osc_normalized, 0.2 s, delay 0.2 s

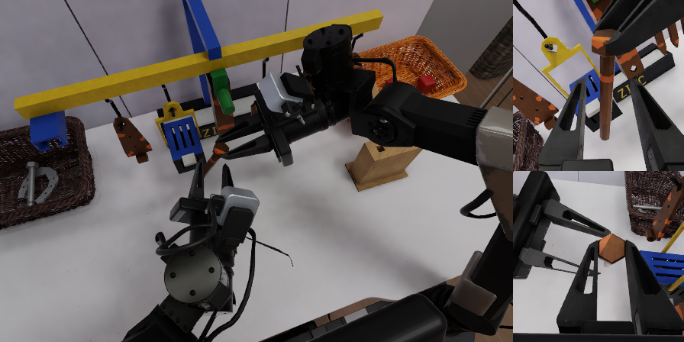R 330 9 259, 3 98 -22, 99 0 10, 21. L 321 35 227, 95 -30 -5, -29 -83 -47, 35. Camera 89 50 655, 43 -16 -89, -34 -94 0

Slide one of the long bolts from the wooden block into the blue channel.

[0.000, 0.000, 0.000, 0.000, 0.000, 0.000, 1.00, 0.023, -0.006, 0.005, -0.002, -0.005, 0.000, 0.39]
